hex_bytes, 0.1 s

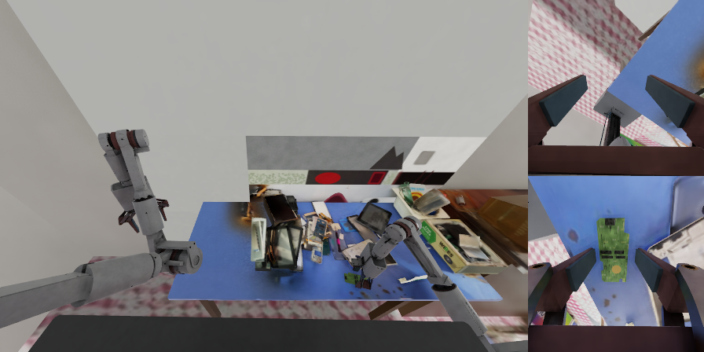R 384 744 271, 1 100 -1, 24 0 97, 55. L -395 515 356, -2 100 -7, 80 6 60, 78. Base. Camera 760, 0 63 78, 100 -1 0

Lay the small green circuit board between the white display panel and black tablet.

7FE8008148047F9801474800800800800800800010800800800
